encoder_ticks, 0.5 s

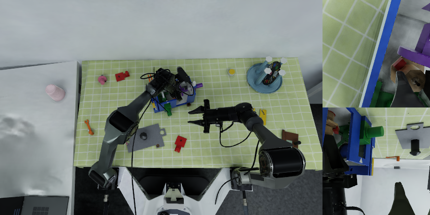R joints 7 89 -39 75 62 47, 243 -85 151, 8 87 -49, -100 6 -5, 33. L joints -36 128 -110 -6 61 23, 401 -21 75, 12 -21 -97, -85 -52 1, 25. Camera -4 -1 999, 33 5 -94, 0 -100 -6
2125,3060,1605,2904,2754,2582,33,1639,3507,794,1980,2745,2315,25

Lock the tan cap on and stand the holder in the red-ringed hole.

2125,3060,1605,2904,2754,2582,33,1639,3507,794,1980,2745,2315,40
